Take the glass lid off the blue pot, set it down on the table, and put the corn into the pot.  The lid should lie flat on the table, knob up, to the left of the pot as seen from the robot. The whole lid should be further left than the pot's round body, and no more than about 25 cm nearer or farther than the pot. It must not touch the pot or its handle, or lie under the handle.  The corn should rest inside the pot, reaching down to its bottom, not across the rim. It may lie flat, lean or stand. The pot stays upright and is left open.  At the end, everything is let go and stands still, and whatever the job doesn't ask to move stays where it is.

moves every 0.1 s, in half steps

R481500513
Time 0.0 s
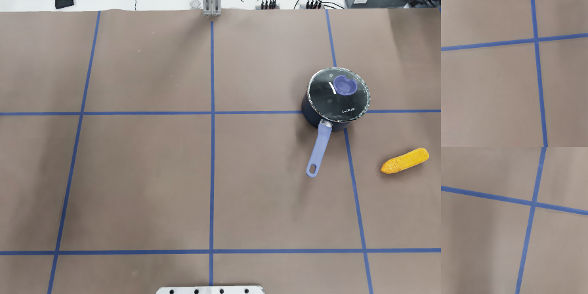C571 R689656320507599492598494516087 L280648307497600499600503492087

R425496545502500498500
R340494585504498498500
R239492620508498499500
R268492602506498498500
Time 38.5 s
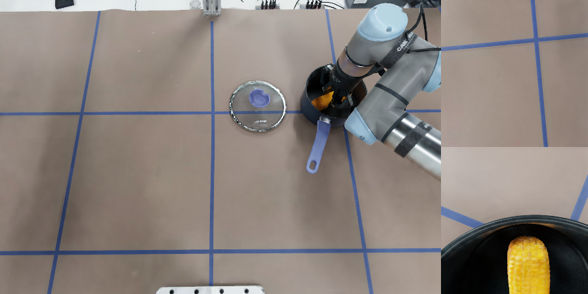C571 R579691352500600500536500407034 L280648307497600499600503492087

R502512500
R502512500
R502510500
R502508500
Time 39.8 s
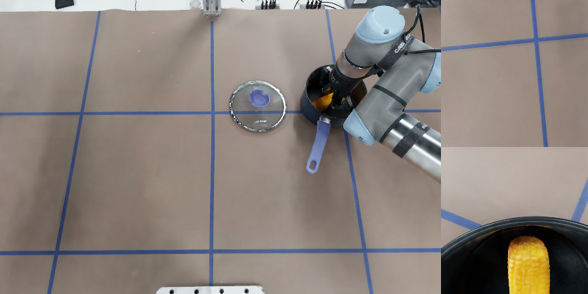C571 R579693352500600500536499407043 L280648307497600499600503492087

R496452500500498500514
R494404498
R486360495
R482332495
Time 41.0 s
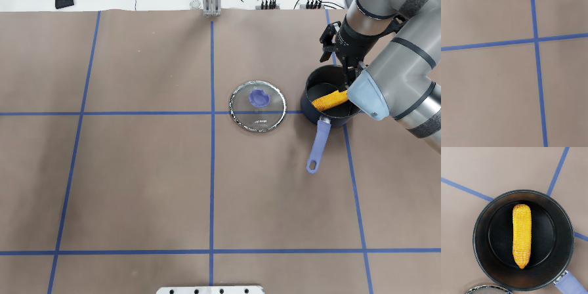C571 R568651347501600499537499407087 L280648307497600499600503492087

R488472497
R494484500
R498490502
R498492502
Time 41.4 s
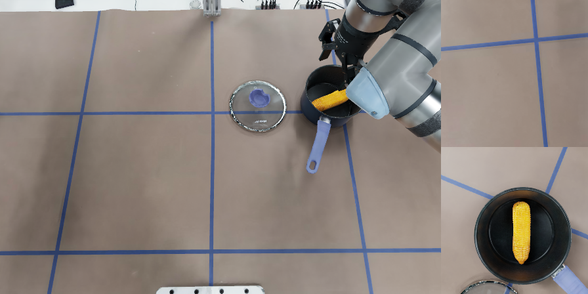C571 R566649347501600499537499407087 L280648307497600499600503492087

R500494502
R500494502
R500496502
hold
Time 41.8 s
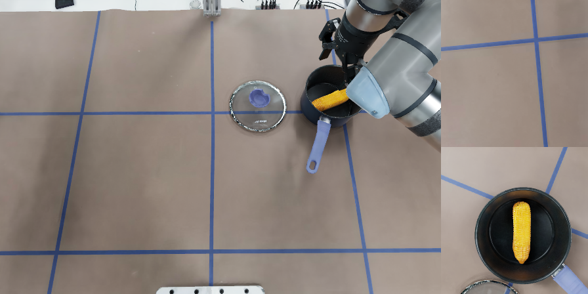C571 R566649347501600499537499407087 L280648307497600499600503492087

hold
hold
hold
hold
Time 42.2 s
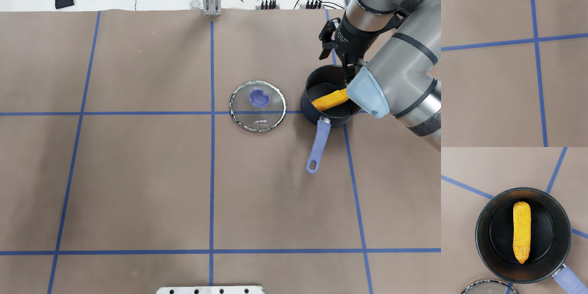C571 R566649347501600499537499407087 L280648307497600499600503492087

hold
hold
hold
hold
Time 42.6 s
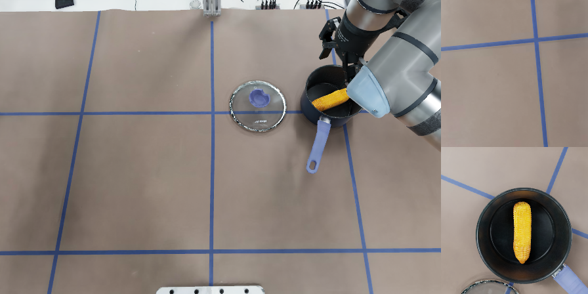C571 R566649347501600499537499407087 L280648307497600499600503492087

done
